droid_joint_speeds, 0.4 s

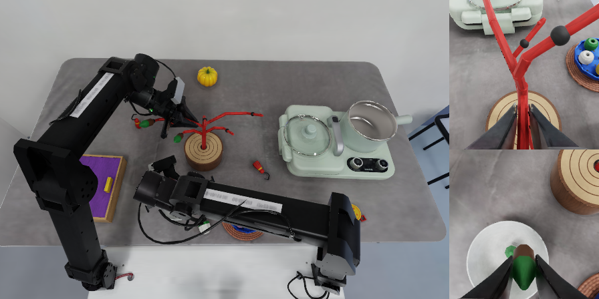R joints 71 111 95 -54 20 44, 208 97 137, 44 17 -88, 40 -92 2, 19. L joints -15 118 110 -71 50 76, 385 66 197, -8 -76 -64, -99 11 0, 8. Camera 0 6 770, 46 -4 -89, -1 -100 4

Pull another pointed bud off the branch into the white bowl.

[0.02, 0.14, -0.14, 0.22, -0.07, 0.01, 0.87, 0.00, 0.01, 0.01, -0.01, 0.00, 0.01, 1.00]
